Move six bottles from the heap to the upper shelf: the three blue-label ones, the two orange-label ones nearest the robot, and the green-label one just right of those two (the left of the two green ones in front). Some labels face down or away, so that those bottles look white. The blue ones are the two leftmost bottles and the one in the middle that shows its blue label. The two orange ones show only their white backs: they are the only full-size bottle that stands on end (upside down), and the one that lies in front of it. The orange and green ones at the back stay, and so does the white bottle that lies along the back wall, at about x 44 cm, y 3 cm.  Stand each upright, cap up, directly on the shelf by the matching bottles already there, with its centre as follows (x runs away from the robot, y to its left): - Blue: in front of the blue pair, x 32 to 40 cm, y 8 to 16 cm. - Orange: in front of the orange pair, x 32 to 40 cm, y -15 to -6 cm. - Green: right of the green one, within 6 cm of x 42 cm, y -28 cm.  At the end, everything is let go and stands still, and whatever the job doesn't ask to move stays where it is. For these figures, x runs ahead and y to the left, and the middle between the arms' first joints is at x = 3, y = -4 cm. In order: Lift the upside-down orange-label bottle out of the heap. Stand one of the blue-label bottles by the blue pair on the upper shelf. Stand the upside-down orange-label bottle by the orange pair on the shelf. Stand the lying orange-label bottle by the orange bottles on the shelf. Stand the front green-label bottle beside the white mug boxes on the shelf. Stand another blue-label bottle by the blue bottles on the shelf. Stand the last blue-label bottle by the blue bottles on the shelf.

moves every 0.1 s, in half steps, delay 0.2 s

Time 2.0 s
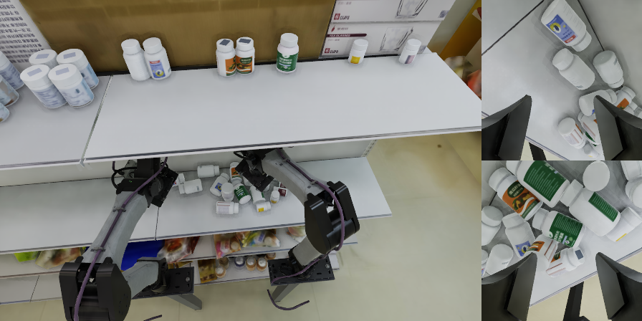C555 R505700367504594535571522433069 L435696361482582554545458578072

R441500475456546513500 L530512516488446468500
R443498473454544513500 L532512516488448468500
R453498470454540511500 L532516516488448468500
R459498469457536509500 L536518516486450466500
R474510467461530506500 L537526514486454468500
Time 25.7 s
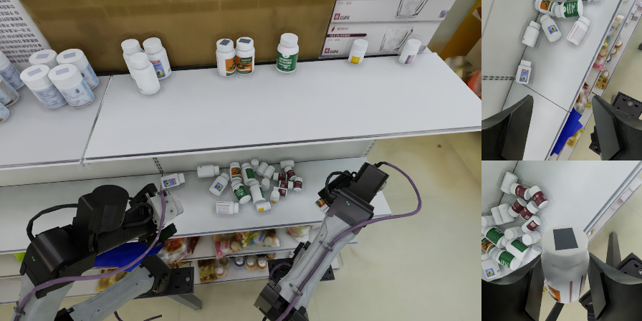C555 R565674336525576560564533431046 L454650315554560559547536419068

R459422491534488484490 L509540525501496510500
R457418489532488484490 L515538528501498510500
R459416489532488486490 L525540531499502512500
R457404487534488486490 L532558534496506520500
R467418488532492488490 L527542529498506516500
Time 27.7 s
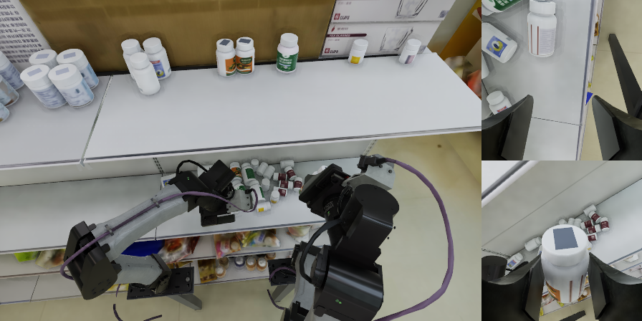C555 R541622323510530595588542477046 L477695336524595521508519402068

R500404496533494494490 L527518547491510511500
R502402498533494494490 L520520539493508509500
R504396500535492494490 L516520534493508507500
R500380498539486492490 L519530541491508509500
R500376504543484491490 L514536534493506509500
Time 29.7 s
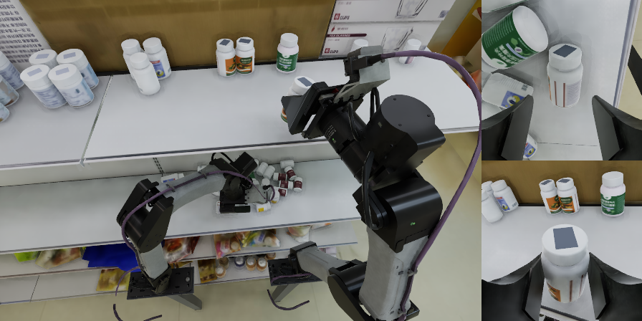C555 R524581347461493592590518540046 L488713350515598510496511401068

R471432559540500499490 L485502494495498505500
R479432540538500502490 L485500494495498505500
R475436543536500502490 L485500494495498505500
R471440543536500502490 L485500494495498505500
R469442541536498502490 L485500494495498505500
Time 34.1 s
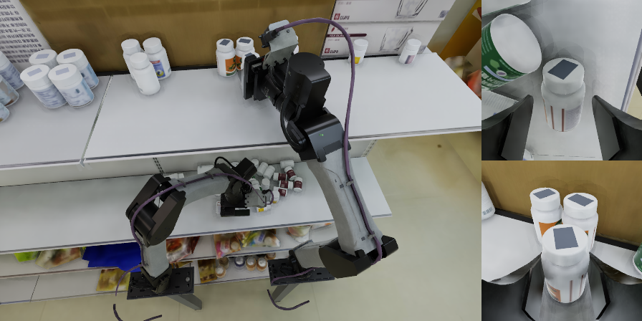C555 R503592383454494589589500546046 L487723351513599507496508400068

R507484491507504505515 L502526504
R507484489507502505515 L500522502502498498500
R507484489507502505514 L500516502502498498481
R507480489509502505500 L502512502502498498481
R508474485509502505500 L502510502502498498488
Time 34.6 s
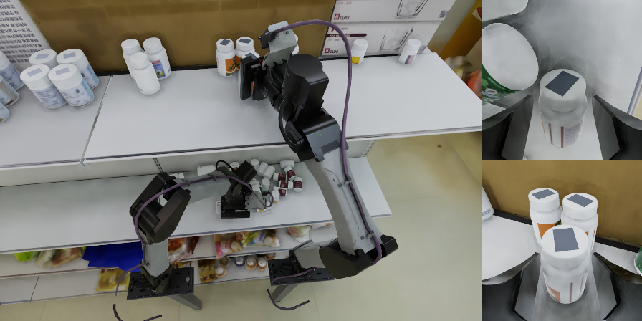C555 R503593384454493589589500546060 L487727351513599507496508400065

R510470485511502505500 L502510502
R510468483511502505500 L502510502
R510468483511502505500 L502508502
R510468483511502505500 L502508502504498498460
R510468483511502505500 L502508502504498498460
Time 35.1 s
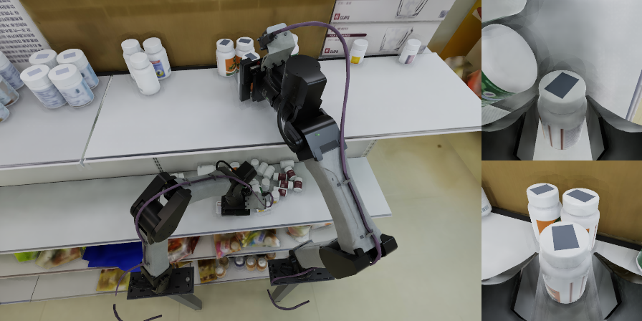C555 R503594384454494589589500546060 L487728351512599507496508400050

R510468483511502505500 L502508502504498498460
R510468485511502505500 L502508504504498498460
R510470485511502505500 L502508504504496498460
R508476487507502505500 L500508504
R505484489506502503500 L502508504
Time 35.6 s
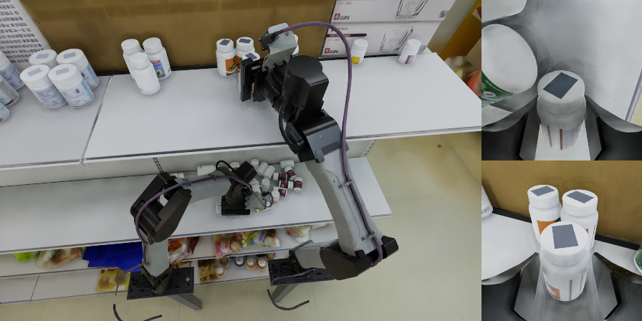C555 R503593383454493589589500546060 L487728351512599507496508400046

R516482468 L498500502502498498490
R527476441 L496492500
R540474418 L491478493500498502490
R543476408502500500500 L489464489498500504490
R542486412498500498500 L484450484
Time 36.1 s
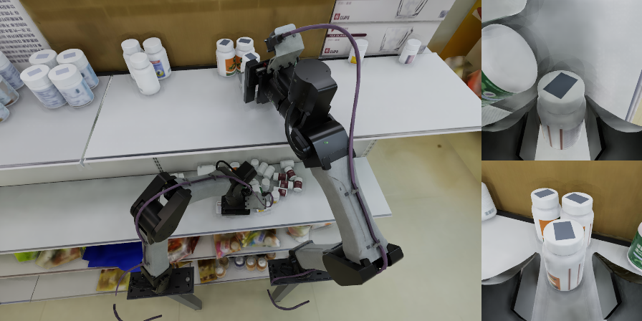C555 R506590378455490589589500545060 L487728351512599507496507400046

R527500445495500495500 L489450491500498502490
R524504446493498493500 L497432494504498496490
R527504439493498493500 L503414494507498493490
R535500422493498491500 L505400493509498491490
R531492427497498494500 L505414493509498491490
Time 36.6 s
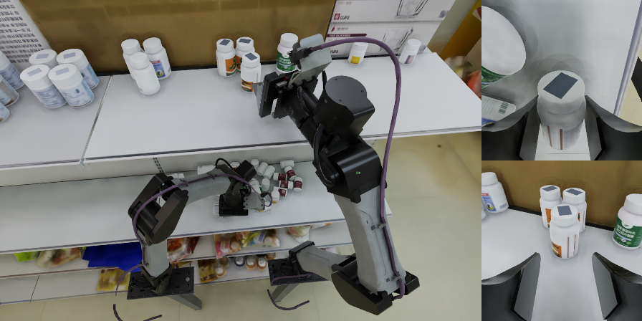C555 R513587364455489589589499545060 L485723348509600503496503400046

R533492423499496494500 L509416479512496487490
R531506425495496493500 L512416465514494484490
R534514419493496491500 L517404456516492480490
R524512434493496491500 L514420463514492482490
R528514433493496491500 L511428461514490482490
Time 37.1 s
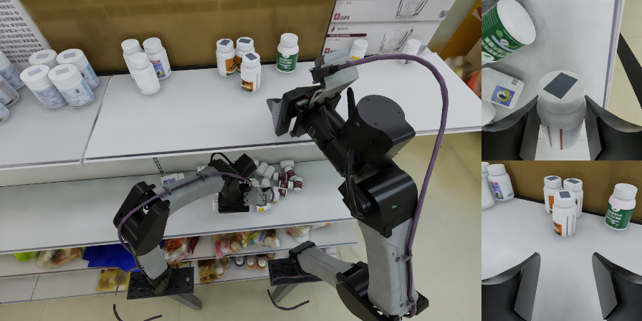C555 R520585349455491589589497545060 L487709346515598509497510401046

R528522431491496491500 L509432457514488480490
R535530424491498489500 L514422449519488476490
R530524433493498491500 L507434461516488480490
R528532433493496491500 L504434464516486480490
R524544434489492489500 L500436466516484482490
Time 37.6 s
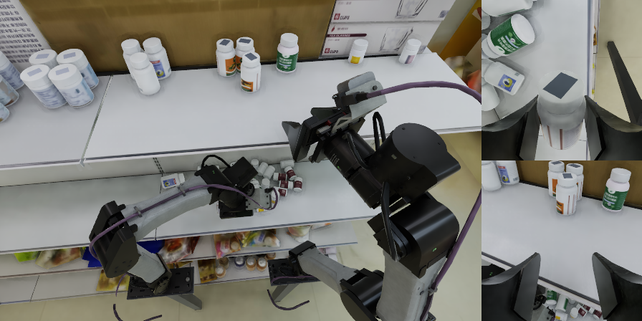C555 R527586336454494588589495546060 L492695337529594517501518402046

R530556429486494486500 L503426458521484478490
R527546443489496489500 L502434468518486480490
R527556455487500488500 L501426476519484476490
R526572465484498486500 L500422480519482474490
R526590471480498484500 L507406477522482470490
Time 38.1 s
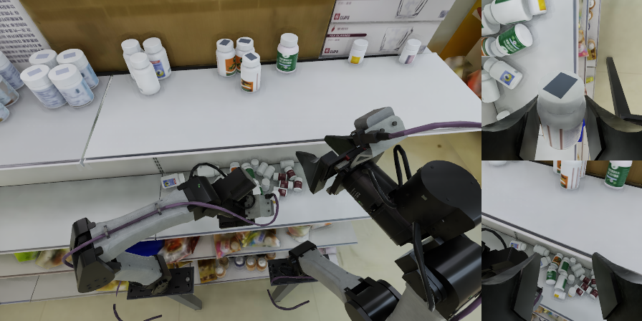C555 R532593324451500587587492549060 L494684327538589524506523403046

R520576480482500486500 L508410483520486470490
R519578492482502486500 L507400491520484468490
R516582500483502488500 L505400495520482466490
R514596502480502486500 L507388489520482464490
R516572500485504488500 L505402495518484466490
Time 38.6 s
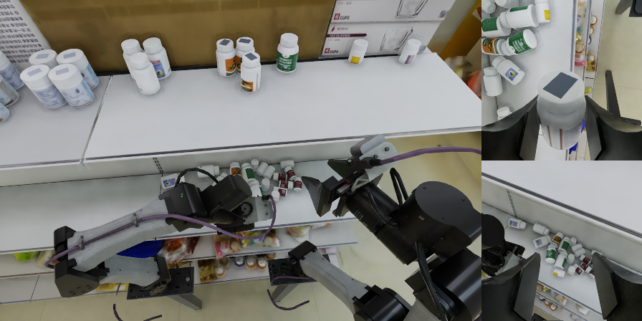C555 R535606319449513585585490552060 L495673321546583531513528405046

R514566504487504490500 L502398498516484466490
R509574507487504490500 L498396500516484466490
R507588509483504488500 L500382496519484462490
R507562507489504493500 L500398500516486464490
R503558510491504495500 L496396502516484464490
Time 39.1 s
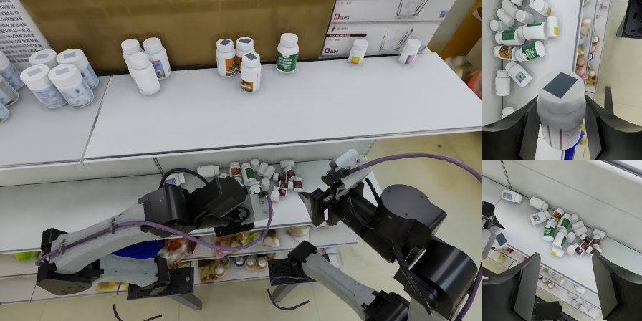C555 R536624320451527583583488554060 L497658317556574537520531407046

R501566512489504495500 L496392504514484463490
R498580516485506494500 L498376502517484458490
R498552514490506499500 L497394506514486463490
R494548519492508499500 L495400507514484463490
R489552523490510499500 L493394505512484463490
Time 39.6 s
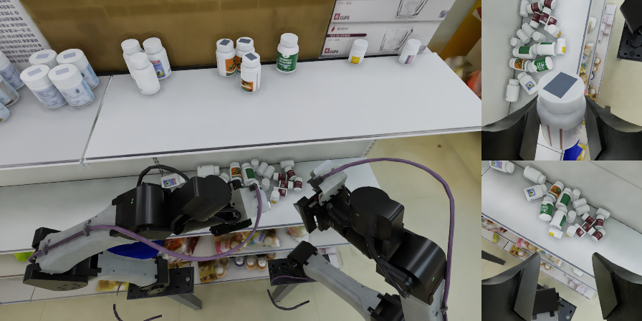C555 R537640321454541579582485556060 L498642315565562543527533410046

R483568528488510497500 L496378504515484457490
R483546524492508499500 L497396508512484463490
R477540527492508501500 L497400512510484463490
R470538533492510501500 L499398512510484463490
R461554540488510497500 L499382508511484459490
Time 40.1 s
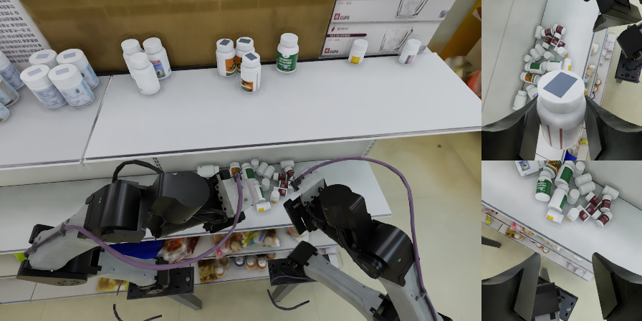C555 R535655324460553574581484556060 L497627313573549547535533412046

R466542536490510497500 L495398507511486461490
R463542542489516495500 L492396513511484461490
R458542547487518494500 L490392517509482459490
R452554553483518490500 L492370515510482453490
R457542543487514494500 L490392515509484457490
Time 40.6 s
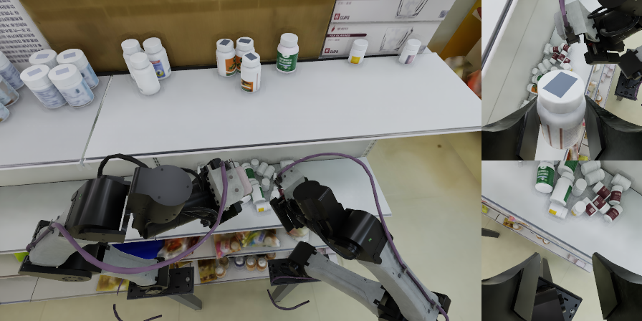C555 R530666328465563570581483556060 L498614312577538552541532415046

R452540545487514494500 L490394519509484457490
R450538549487516494500 L489390525509484455490
R443548554483518490500 L489364527510484447490
R455542543487516490500 L489378525510484451490
R454540545489516491500 L488386537512482453490
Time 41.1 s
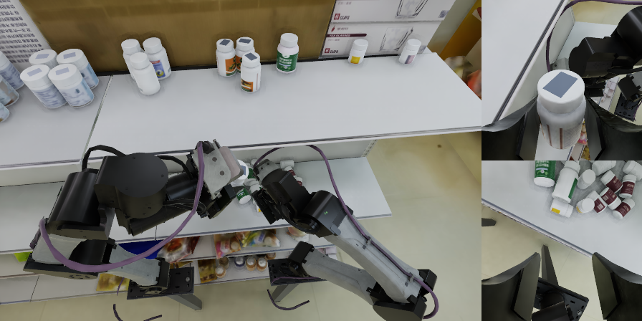C555 R522676335476574562582482554060 L499600313579524556549529418046

R452538549487516490500 L484392550512480453490
R443542556485516490500 L483384562512478449490
R452528549489514493500 L485392545512484451490
R448520550490514497500 L486400551512488451490
R447514554492516497500 L485408563514488453490
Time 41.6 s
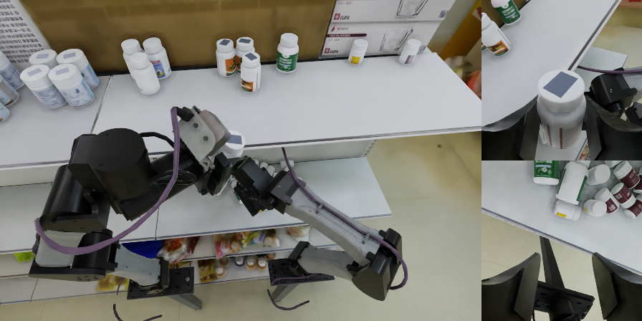C555 R513687342490585551582478553060 L498588321575510565562523425046

R438524563487518494500 L480412582514484453490
R454526551489516495500 L488422553513494459490
R458530547487516494500 L490426549515498459490
R456530549487514494500 L493432556515498459490
R447538558481516490500 L487438575515494459490
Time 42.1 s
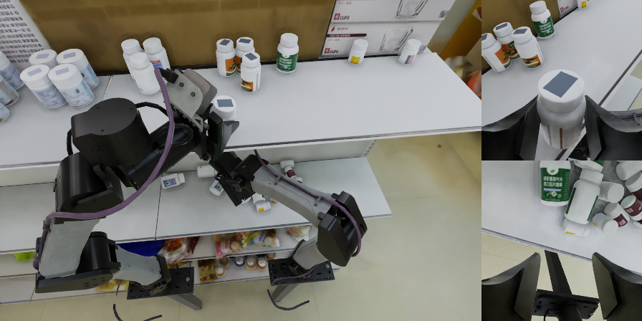C555 R504694351500590544583476551060 L495582336568499574573517433046

R463536540483514490500 L488432547517498460490
R476542531483514490500 L491430543519500460490
R485546526483514490500 L490432549521500460490
R484550530481514490500 L483434558521496462490
R495560522483512490500 L486442565518496464490
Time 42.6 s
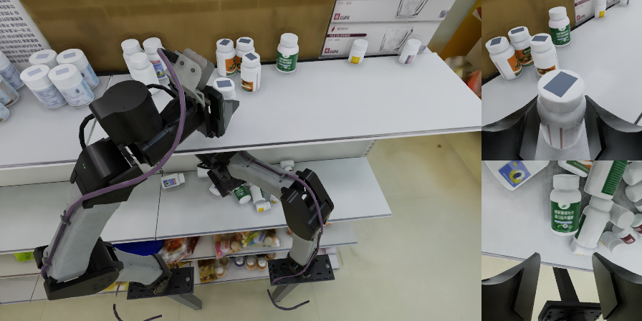C555 R494700361506592538584475548060 L494583350563495578578510438046

R507560513485510492500 L493448564518498468490
R509544505490508497500 L496452548517500472490
R510540503492506497500 L501464542515500476490
R512540501492506497500 L506468533514500480490
R512540497491506495500 L501462526516500480490
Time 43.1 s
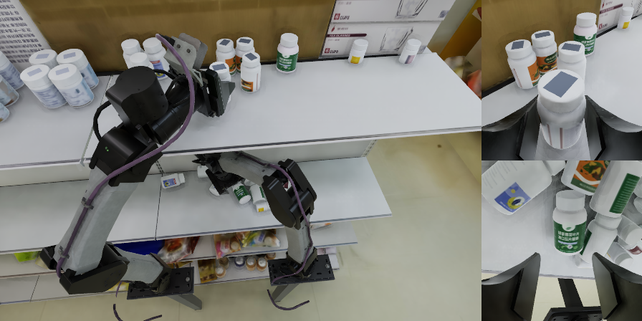C555 R492708365511594533584474547060 L492586365558491581582504442046

R513536495491506495500 L502468520514500484490
R513530493491504495500 L502470514512500485490
R513526493491504495500 L501470510512498487490
R513524493491504495500 L499466508514498487490
R513524491491504495500 L497468508514498487490
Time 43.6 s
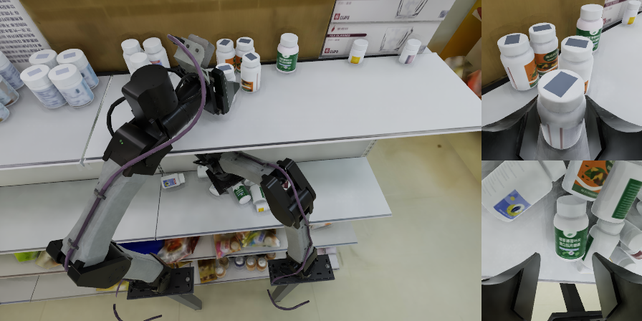C555 R492710366510594533585474546060 L494590370558494581581501442046

R513524491491504495500 L497470508512498487490
R515524492491504495500 L499476510509498489490
R515524492491504493500 L499480510509498491490
R515524492491504493500 L501484512507498491490
R515522492491504493500 L501488512507498493490
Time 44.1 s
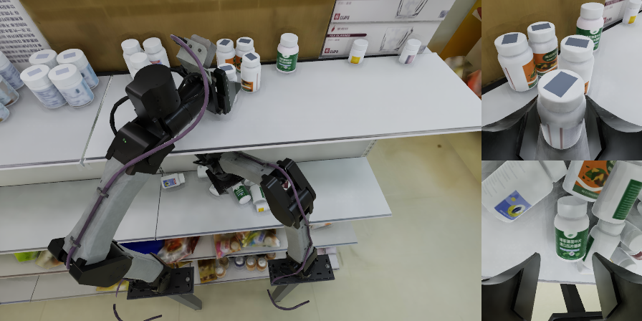C555 R492710366510594533585475546060 L495591371558494581581501441046

R515522492491504493500 L501486512507498491490
R515522492491504493500 L499486510507498493490
R515524492491504493500 L499486510507498493490
R515522492491504493500 L499486510507498493490
R515520492491504495500 L499486510507498493490
R513518491491504495500 L499486510507498493490
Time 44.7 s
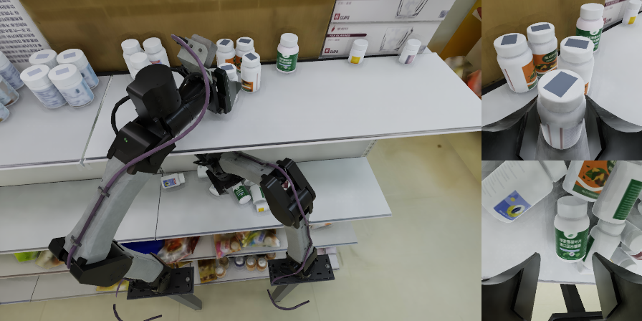C555 R492711366510594533585475546060 L495591372559494581581501441046

R513516491493504495500 L499486510507498493490
R513516491493504495500 L499486510507498493490
R511516491493504495500 L497486508507498493490
R511516491493504495500 L497486506505498493490
R511516491493504495500 L498488502505498495490
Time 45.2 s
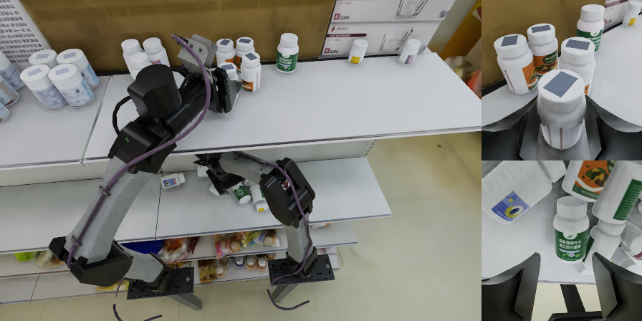C555 R492711366511594532585475546060 L495591372558493581581501442046

R511516491493502495500 L498488500
R511516491493504495500 L496486500
R511514491493502495500 L496488498
R511512493493502495500 L496488498
R509512493494502497500 L496486498
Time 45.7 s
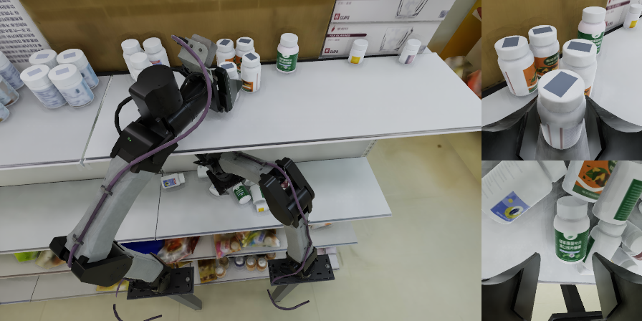C555 R492712366511594532585474546060 L496591373558492581581501442046

R509510493494502497500 L496488498
R509510493494502497500 L496488498
R509510493494502497500 L496488498
R509510495494502497500 L496488498
R509508495494502497500 L496486498
R509510493494502497500 L496486498
R507508493494502497500 L496488498
R507510495494502497500 L496488498
R509508495495502495500 L496488496
R507508495496502496500 L496488496
R507508495496502496500 L496488496
R507508495 L496488496
R509508495 L496488496
R504516502498500500506 L496488496
R501522510502498502506 L496490496
R506540517502498502500 L496492496
R507554523504496504500 L496492496
R510560521 L495492495502500498515
